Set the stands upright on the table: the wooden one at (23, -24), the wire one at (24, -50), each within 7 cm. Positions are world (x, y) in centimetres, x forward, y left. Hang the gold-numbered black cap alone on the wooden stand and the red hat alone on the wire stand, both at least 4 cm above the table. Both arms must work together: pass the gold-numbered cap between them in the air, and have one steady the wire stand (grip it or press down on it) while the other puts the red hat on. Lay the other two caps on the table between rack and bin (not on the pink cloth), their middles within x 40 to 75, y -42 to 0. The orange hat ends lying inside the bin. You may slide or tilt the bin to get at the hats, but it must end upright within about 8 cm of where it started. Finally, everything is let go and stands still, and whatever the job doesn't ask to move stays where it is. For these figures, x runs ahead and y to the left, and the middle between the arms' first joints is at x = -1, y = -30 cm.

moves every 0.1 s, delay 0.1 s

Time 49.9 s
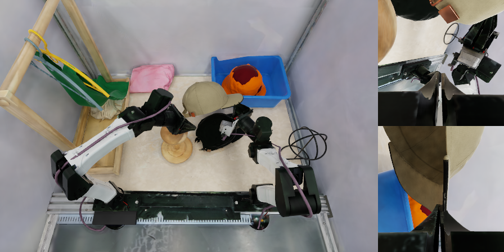C560 R546690388443502582511401510000 L501680353563569536556428541000

hold
R487488515503495500500
R474475529505490500500
R465470536506486500500
R463472532506485500500
R465479524506485500500
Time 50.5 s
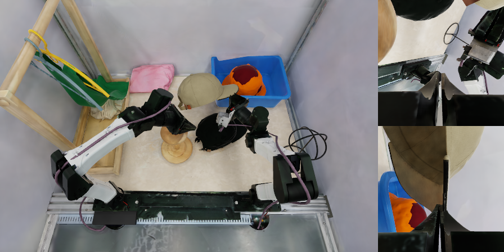C560 R540682398438497578511401506000 L501680353563569536556428541000

R474490515503488499500
R471495514502488498500
R467498515501487497500
R460498520502485496500
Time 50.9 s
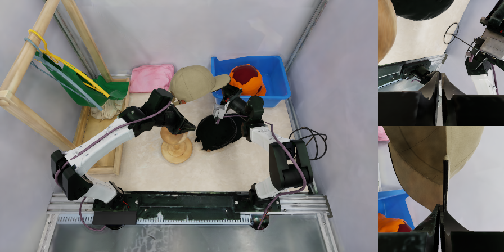C560 R532677405430493571511401502000 L501680353563569536556428541000

R468503515500488496500
R468513512498489494500
R467521510496489492500
R459526513496487490500
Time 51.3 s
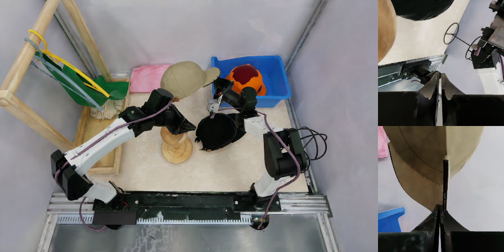C560 R522674411422492562510400500000 L501680353563569536556428541000

R467527509495489491500
R468533507494491490500
R469536505493491490500
R462537507493491489500
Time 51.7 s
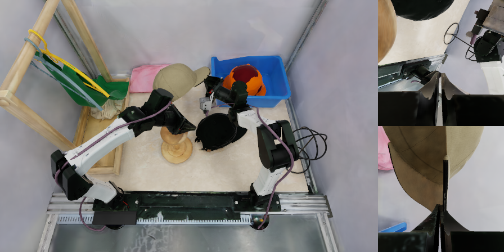C560 R511678415417497555504400501000 L501680353563569536556428541000

R470534504493492491500
R469536503492493491500
R469535505492494492500
R463535508493493491500
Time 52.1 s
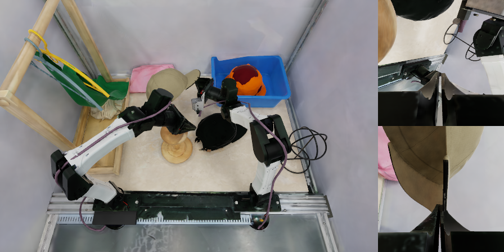C560 R501684418413504549498400505000 L501680353563569536556428541000

R470532505493494492500
R471534504493495493500
R471533505494497493500
R464532509494497494500
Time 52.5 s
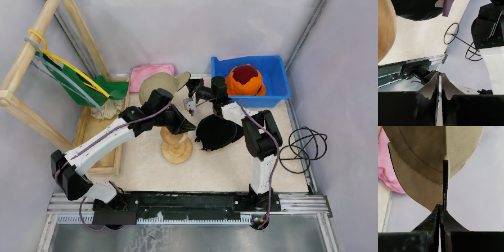C560 R491689419411509544494401508000 L501680353563569536556428541000

R471529506495497494500
R470530504495497495500
R471529504495497495500
R465529507496497496500
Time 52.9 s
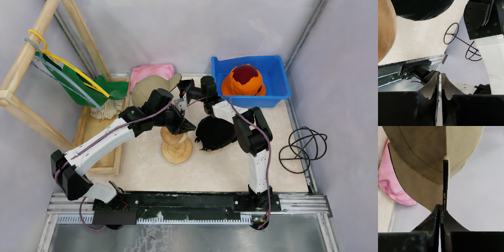C560 R480694422409512540491401510000 L501680353563569536556428541000

R471526504496497496500
R470529501495497496500
R470530502495497497500
R464530505495497497500
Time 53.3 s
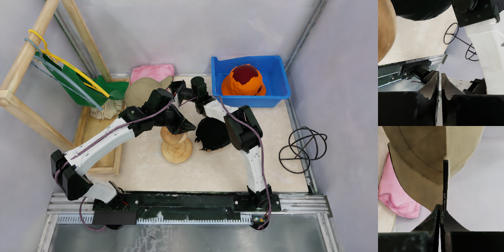C560 R470698424408513538490401511000 L501680353563569536556428541000

R473528503495497497500
R481538499494498497500
R489546498494498497500
R501550497494500495500
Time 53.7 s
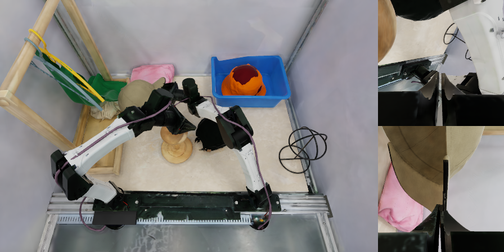C560 R460704425407514535489401511000 L501680353563569536556428541000

R508551494494500493500
R518544487492500490514
R525538483492499488507
R529537481491499484513
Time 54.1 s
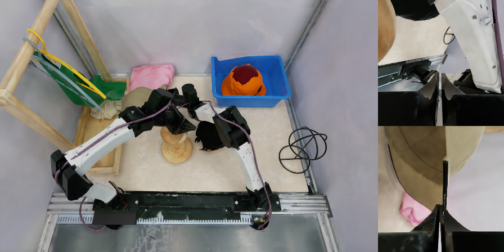C560 R461717424409521535485403517005 L501680353563569536556428541000

R533535481490499482505
R531533482489500480520
R531537483489500479515
R528544486488501478524
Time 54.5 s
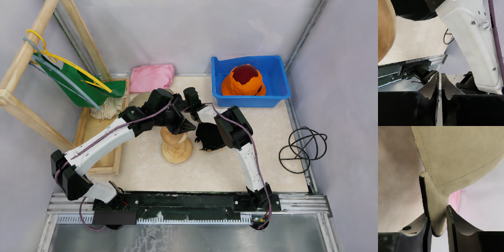C560 R466725420411532533474406523018 L501680353563569536556428541000

R526549487487501477515
R532537492489500480512
R536525498491499484500
R538518500493499488500
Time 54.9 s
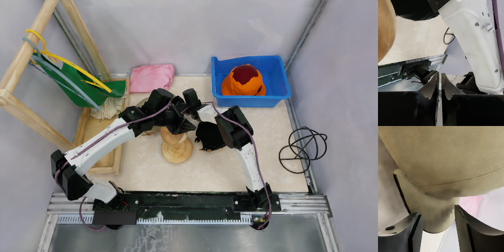C560 R471735418419549532460414532042 L501680353563569536556428541000

R539514501494499490500
R533508499495498492500
R525504495496497494500
R519500493496497495500
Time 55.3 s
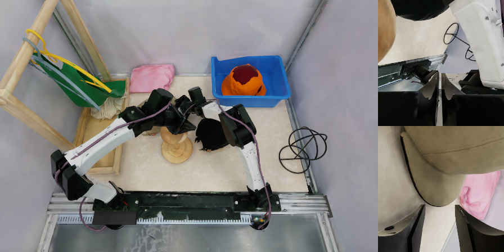C560 R480739421424557532454419536043 L501680353563569536556428541000

R517497493496497496500
R516495493496496497500
R518493495497497497500
R518492496497497498500
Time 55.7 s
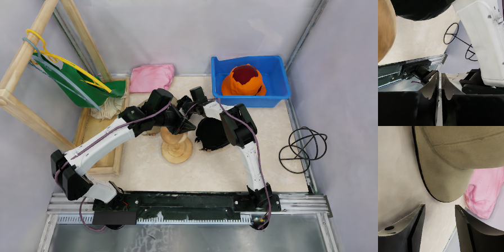C560 R483740421426560531451421537043 L501680353563569536556428541000

R514492494497497499500
R510491492497496499500
R507490491498496499500
R506490490498496500500
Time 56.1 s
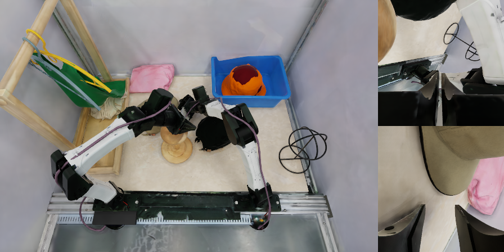C560 R486741422427561531450422537043 L501680353563569536556428541000

R506489490498496500500
R506489490498496500500
R505491491497496500500
R505499491496497499500
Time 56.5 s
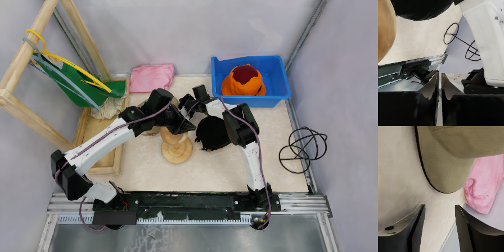C560 R486737422426560531450421535043 L501680353563569536556428541000

R504509491496498499500
R502513493496499499500
R500511495
R500508497
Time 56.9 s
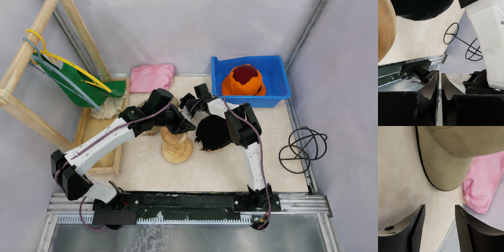C560 R487736420425561528449422536043 L501680353563569536556428541000

R500506499
R500506499
R500504500
R499503501
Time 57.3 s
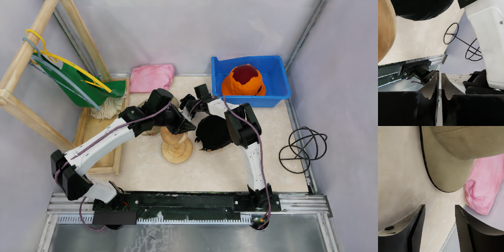C560 R487737420426561527449422537043 L501680353563569536556428541000

R499503501
R499503501
R500503501
R500503502
R500503502
R500503501
R500503501
R500503501
R501503501
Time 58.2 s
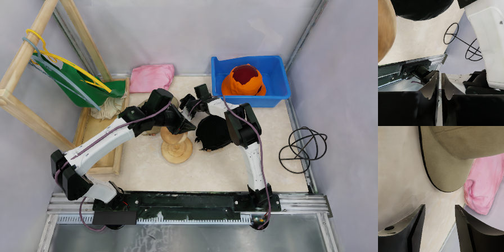C560 R487737420425561527449422536043 L501680353563569536556428541000

R500503500
hold
hold
hold
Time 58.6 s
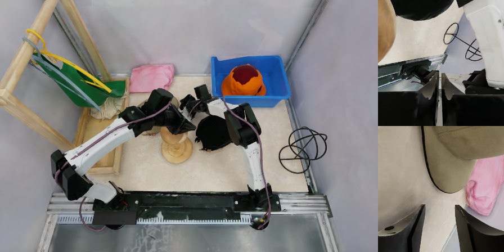C560 R487738420426561527449422537043 L501680353563569536556428541000

hold
R509487497499504500500
R517475494498508501500
R524463490497512502500
R530446491500514503494
R532433495503515505494
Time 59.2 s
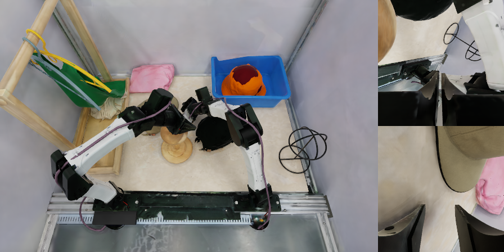C560 R490741416427564526450425543043 L501680353563569536556428541000

R534434495504516505495
R536444493505516504500
R538453491505517503500
R539457490505517503500
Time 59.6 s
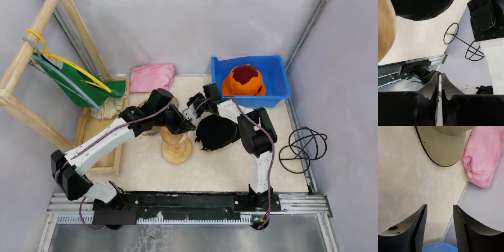C560 R500724413430560538460423550038 L501680353563569536556428541000

R541457490507517503493
R543457491509518503493
R544458490511518503494
R544462489512518503495
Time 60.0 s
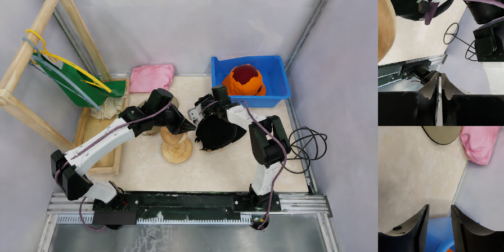C560 R512717408435559549469421554032 L501680353563569536556428541000

R545464488513518503500
R544467488513518502500
R545469486514519502500
R545472485514519502500
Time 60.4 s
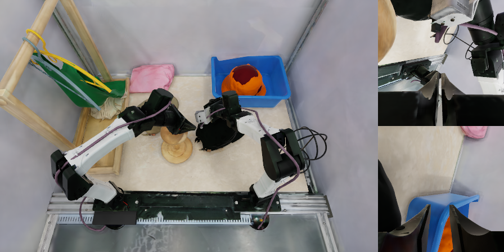C560 R524711402443554562478418552027 L501680353563569536556428541000

R543475484514519502500
R542478484514519502492 L502507514498501502500
R540480484514519502492 L504513527497501503500
R540483483513519502494 L506519538496501504500
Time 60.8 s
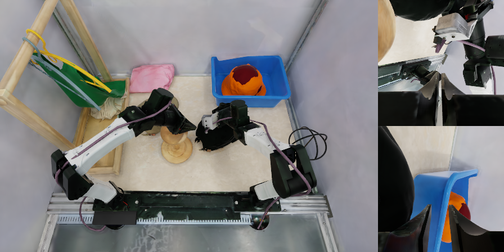C560 R535709395454549574486413548023 L501680355563569536556428541000

R531483489511515502500 L502520531497501504500
R531485488511516502495 L500516529497502503500
R531489485511516503495 L500509529498503501500
R535495477510518503500 L501507539498503500500
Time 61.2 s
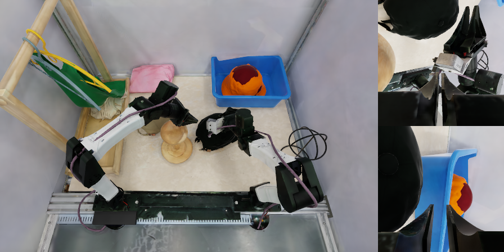C560 R543709389463544582493411544017 L503686366559573534558432545000

R529492483509515502500 L499509531498503501500
R527493483509517503494 L500518526497503502500
R525498481508518504494 L501523523496504502500
R527508473506519505500 L503526528496504502500
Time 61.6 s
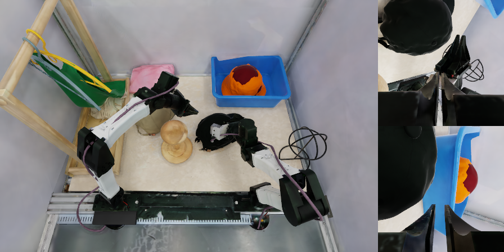C560 R551712382474540588500409542012 L504688377558574534558433546000

R521503479505515504500 L501522524497503502500
R514504481503515505500 L499528520496503503500
R509507481500515506500 L499530516496504503500
R505517474497515506500 L501533520496504503500
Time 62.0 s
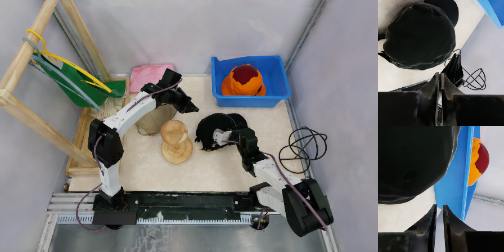C560 R556716375484540590507409541010 L505696385556576531560436548000

R507515478497513505500 L499530516496503503500
R505519482495512504490 L497534515496503503500
R501522485494511503490 L497534513496503503500
R495528484493510502500 L498537516496504503500
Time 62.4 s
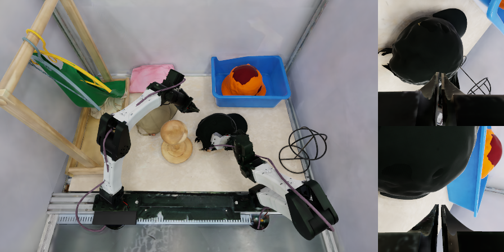C560 R554721369489543590515412544004 L505705391554580528563440550000

R497524486494508501500 L498531513496503502500
R499521493497508501500 L496535512496503502500
R499515500501507501500 L496536510496503502500
R494518504503506501500 L497538512496504502500
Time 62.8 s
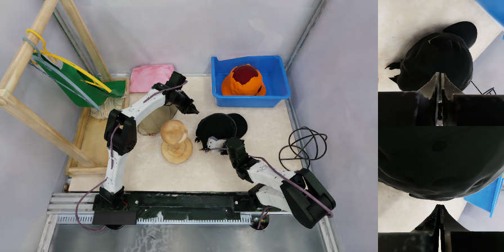C560 R551731365492551585518417552000 L505717396550583524566445551000

R494510504505504501500 L498531511497503501500
R497497506507504503500 L500531506498503500500
R500485507509504504500 L503525502
R501484506508504503500 L505522501500503498500
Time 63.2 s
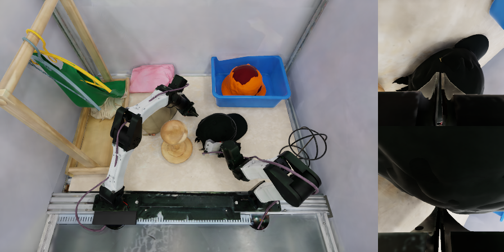C560 R549738364494554584518418554000 L505727399548585520568449553000

R502487504507504502500 L505524498
R503489503506503501500 L504527494498503500500
R502490502505502501500 L504527492498502500500
R502494501503501500500 L503524491498502500500
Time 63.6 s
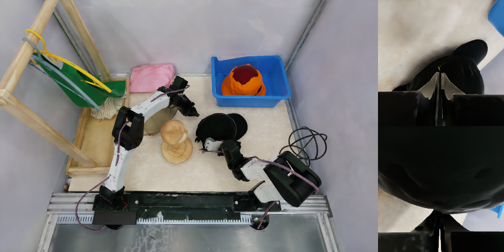C560 R549736366495550586521416550000 L506731401549584522567447552000

R501496500 L503524490498502500500
L504523490497502500500
R500502499 L504523490497502500500
R500502499 L503524490497501500500
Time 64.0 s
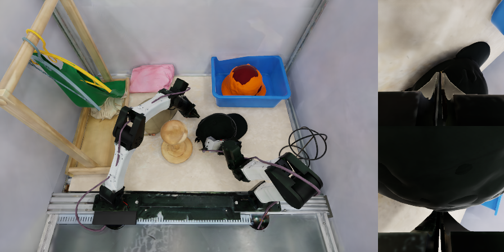C560 R550734366496548588522415547000 L507734401550584522568447551000

R500503499 L502522490497501501500
R500502499 L501519490496501501500
R500502499 L501515491497501501500
R500502499 L500514492497501501500
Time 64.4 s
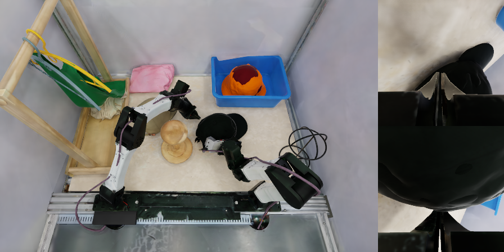C560 R550734366496548588522415547000 L508737400550584522568447550000

R500502499 L500512492497501500500
R500502499 L500512492497501500500
R500502499 L499511492497501500500
R500502499 L500510493497501500500
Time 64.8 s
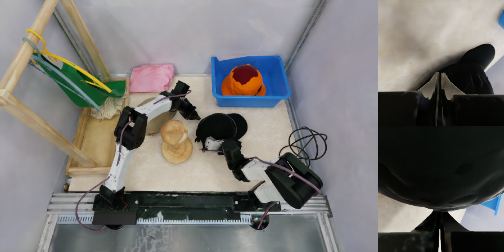C560 R550734366496548588522415547000 L508738399550584521568447551000

R500502499 L500505496
R500502499 L501501498
L501498499
L500498500
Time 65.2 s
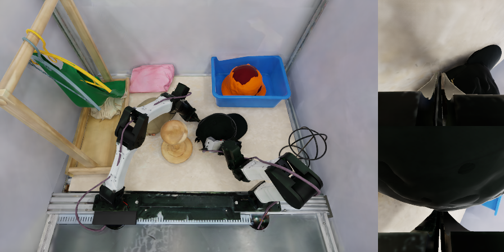C560 R550734366496548588521415548000 L508740398549585519569448551000

L500498500
L500498500
L500498500
L499498501
L500498501
hold
L500498500
R496498503 L505498497
R493497505 L509499494
R492496507 L513499492
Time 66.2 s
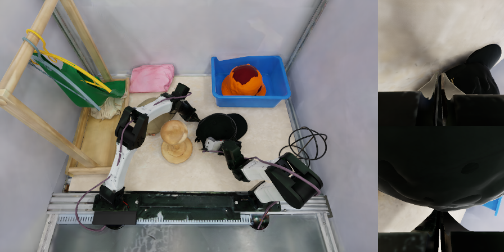C560 R550734366495549587521415549000 L508740398550585519568448551000

R491494509 L513499492501500501500
R492491510 L510498495
R491491510 L507499498
R492491510502502501500 L505499500
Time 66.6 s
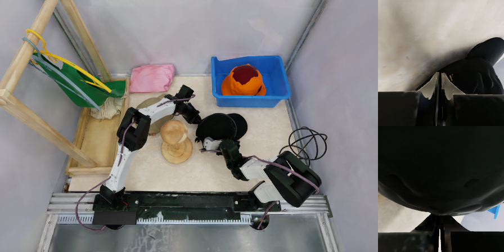C560 R548734366494550587519415550000 L512740394551585517569449551000

R492492510502503501500 L505499499
R492491510502503502500 L505499498
R492490510502502503500 L505499498
R492491509502501504500 L504498497
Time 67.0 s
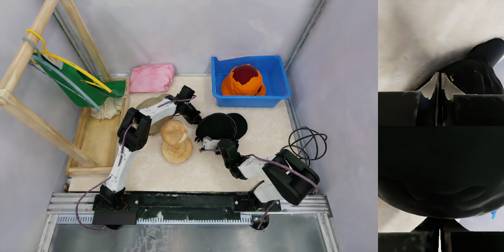C560 R547734367497550586517415550000 L513741394550585518569449552000

R492491509502501505500 L504497497
R492491509503501505500 L504497497
R492491509503501505500 L504497497
R493491508503501505500 L504496497
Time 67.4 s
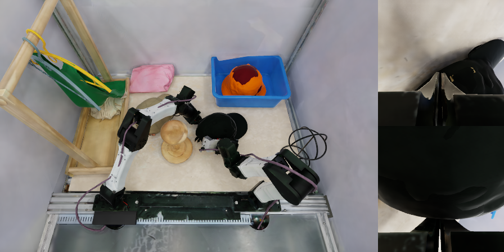C560 R547734367498550586518415550000 L513741394549585519569449552000

R493493507502500504500 L504496497
R492493506502499504500 L503496497
R492494505502499504500 L503496497
R492495504502498504500 L503496497
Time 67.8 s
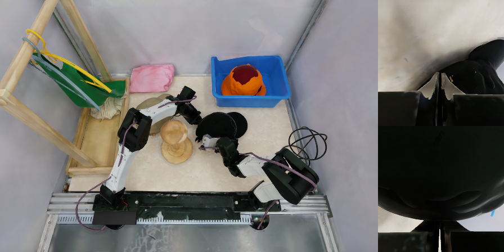C560 R547733368500550587519415549000 L513741394548585520569449552000

R493496503502498503500 L504496497
R493496503502497503500 L504496497
R493496503502497503500 L504496497
R493496503502497503500 L504496497
R493497503501497503500 L504496497
